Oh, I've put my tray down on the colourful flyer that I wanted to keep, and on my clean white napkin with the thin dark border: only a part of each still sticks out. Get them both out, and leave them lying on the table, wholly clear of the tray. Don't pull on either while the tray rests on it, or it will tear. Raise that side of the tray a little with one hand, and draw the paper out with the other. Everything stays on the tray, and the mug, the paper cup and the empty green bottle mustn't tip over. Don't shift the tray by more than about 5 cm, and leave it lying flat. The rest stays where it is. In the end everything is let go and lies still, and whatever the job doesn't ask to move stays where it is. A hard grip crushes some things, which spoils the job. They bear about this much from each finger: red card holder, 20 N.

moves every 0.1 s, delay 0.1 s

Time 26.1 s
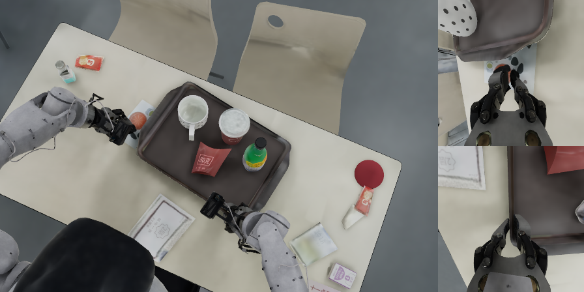C577 R503875288458586528554499584009e549800196 L433879352571571495453541421000e351790300

L503505497
L501507499
L499509499
L498509500
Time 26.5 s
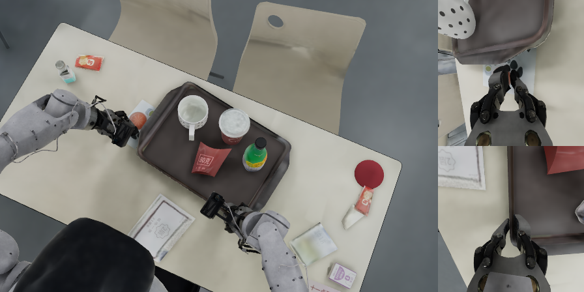C577 R503875288458586528554499584009e549800196 L434880351571570495454541421000e352791300

L499509499
L500500500
L500500500500500500500
L499499500
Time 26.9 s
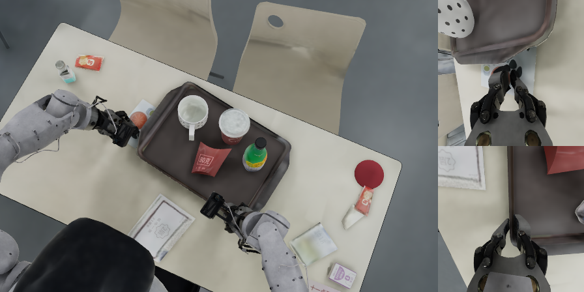C577 R503875288458586528554499584009e549800196 L435881351571570495454541421000e353791300

L498501500
L495504500
L491507501
L480507502500502501500
